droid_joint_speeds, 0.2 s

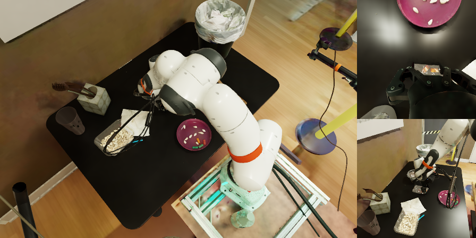R joints 22 43 -24 -115 24 138 -18, 511 -29 19, -27 0 -96, 3 100 -1, 76. Camera -17 362 1152, 35 -30 -89, -64 -77 0

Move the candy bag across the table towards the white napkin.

[0.03, 0.01, -0.03, 0.00, 0.04, -0.01, -0.02, 0.32]
